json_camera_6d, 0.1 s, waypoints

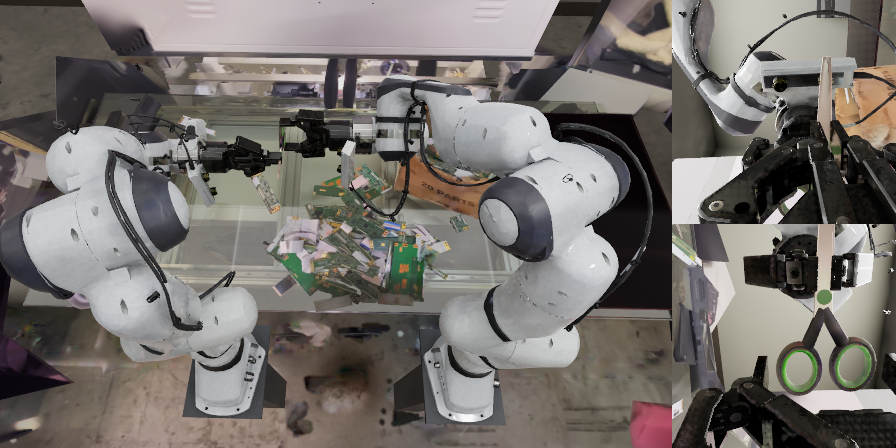R -132 -216 972, -100 -2 0, 1 -45 -89, 87. L -141 -155 947, 100 2 -1, 0 45 89, 11. Camera 1129, 0 -46 -89
{"right": {"position": [-0.132, -0.216, 0.972], "rotation": [-0.015, 0.893, -0.449, 0.006, -0.449, -0.894], "gripper": 0.087}, "left": {"position": [-0.141, -0.155, 0.947], "rotation": [-0.023, 0.891, -0.454, -0.001, 0.454, 0.891], "gripper": 0.011}}

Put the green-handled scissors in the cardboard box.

{"right": {"position": [-0.133, -0.216, 0.974], "rotation": [-0.025, 0.893, -0.449, 0.009, -0.449, -0.894], "gripper": 0.034}, "left": {"position": [-0.140, -0.154, 0.946], "rotation": [-0.024, 0.891, -0.454, -0.002, 0.454, 0.891], "gripper": 0.000}}
